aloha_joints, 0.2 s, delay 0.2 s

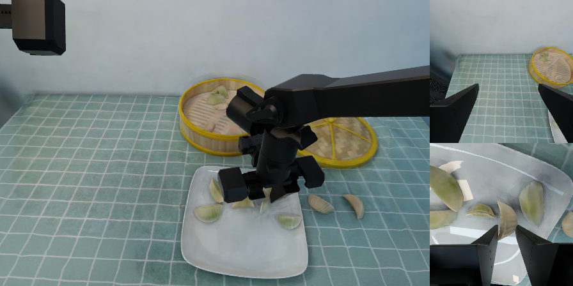R joints 37 117 83 -56 0 25, 297 -71 46, 0 0 -100, 21 -98 0, 22. L joints -1 73 84 -52 0 0, 353 295 336, 75 0 -66, -1 -100 -1, 86. Camera 8 39 495, 71 -2 -71, -1 -100 2
[-0.010, 1.275, 1.469, -0.908, -0.003, 0.004, 0.99, 0.650, 2.040, 1.444, -0.980, -0.003, 0.443, 0.25]

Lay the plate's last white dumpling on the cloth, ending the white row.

[-0.010, 1.275, 1.469, -0.908, -0.003, 0.004, 0.99, 0.591, 1.929, 1.485, -1.132, -0.002, 0.384, 0.19]
